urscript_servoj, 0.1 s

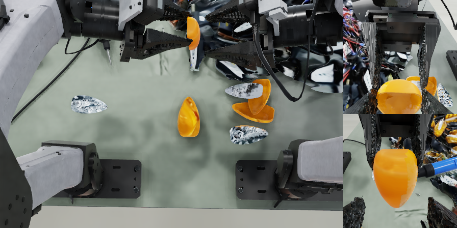R joints -4 86 47 -67 -74 -106, 211 -38 170, 1 96 -27, 100 -1 -1, 57. L joints -3 75 45 -45 73 74, 211 8 194, 0 -96 -28, -100 0 1, 41. Camera -36 2 704, 22 4 -97, 1 -100 -4
servoj([-0.0743, 1.4949, 0.8259, -1.1690, -1.2860, -1.8463]) # right
rq_move(99) # right
servoj([-0.0608, 1.3117, 0.7791, -0.7817, 1.2735, 1.2965]) # left
rq_move(145) # left

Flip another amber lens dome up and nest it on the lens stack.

servoj([-0.0524, 1.4751, 0.8096, -1.0976, -1.2854, -1.7639]) # right
rq_move(98) # right
rq_move(151) # left
